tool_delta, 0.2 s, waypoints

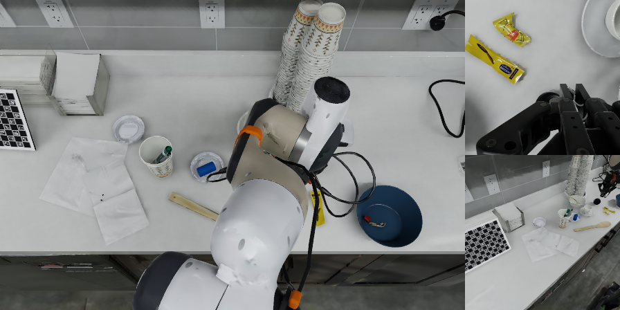R 188 941 457, -1 100 3, -66 -3 75, 11. Camera 1075, 1 89 46, 100 -1 0

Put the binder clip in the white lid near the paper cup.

R529558501497497497490
